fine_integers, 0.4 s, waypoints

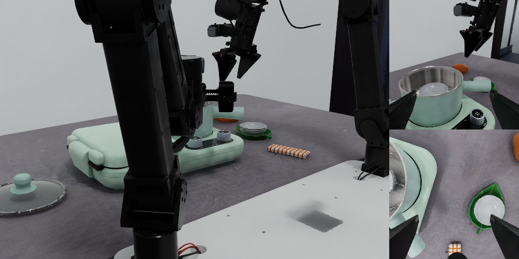R 381 -205 186, 29 6 -96, 25 -97 1, 87. L 246 30 194, 70 -72 -1, -72 -70 0, 87. Camera -440 593 361, 75 -61 -27, -63 -78 0
38053,-20525,18643,-30580,-3884,-4594,8692,24567,2970,19377,17551,-7427,17431,8746

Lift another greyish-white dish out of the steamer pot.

37309,-7575,19530,-29540,-8253,-3352,8780,24571,2973,19385,17578,-7441,17414,8780
